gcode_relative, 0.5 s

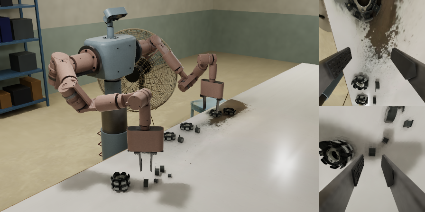R 558 -436 97, 1 0 -100, 85 53 1, 35. L 454 398 83, 0 -1 -100, 100 -5 0, 82. Camera 1332 -1479 851, -53 78 -34, 83 56 0

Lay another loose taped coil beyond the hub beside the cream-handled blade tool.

T1 G91 G1 X0.0 Y0.8 Z-26.2 A0.2 B0.2 C-0.1 S33.8
T2 G91 G1 X0.0 Y0.0 Z0.0 A0.0 B0.0 C0.0 S82.0
